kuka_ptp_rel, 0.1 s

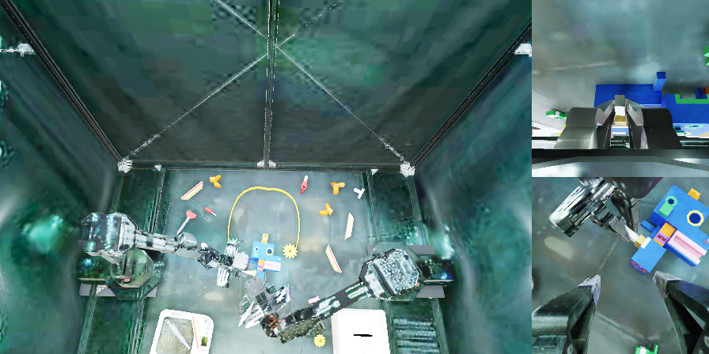R joints 25 25 -10 -42 73 97, -98 31 146, 55 33 -77, 53 -85 0, 48. L joints 5 4 49 61 -16 -50, -11 68 46, -17 -69 -70, 98 -21 -3, 10. Camera -226 20 1231, 44 -2 -90, 1 -100 2

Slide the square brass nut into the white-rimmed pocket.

R: GRIP(48.7)
L: PTP_REL {A1 -0.09, A2 0.07, A3 -0.08, A4 -0.46, A5 0.07, A6 0.36}
L: GRIP(0.0)
